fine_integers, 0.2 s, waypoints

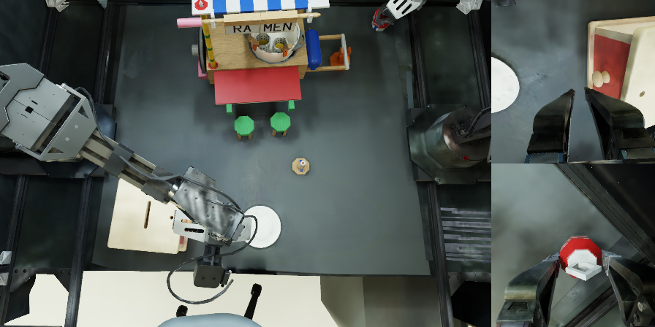R 359 -335 46, 22 24 -95, 72 -69 0, 47. L -203 121 89, 2 30 -95, 7 95 30, 11. Camera -239 26 818, 22 1 -97, 2 -100 -1
35853,-33469,4555,-27358,-11663,-4576,4739,-20311,12139,8928,1095,30902,4716,1053

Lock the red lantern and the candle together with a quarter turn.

35839,-33362,8017,-27316,-11734,-4753,3692,-19539,11271,8790,-447,31385,3592,5189
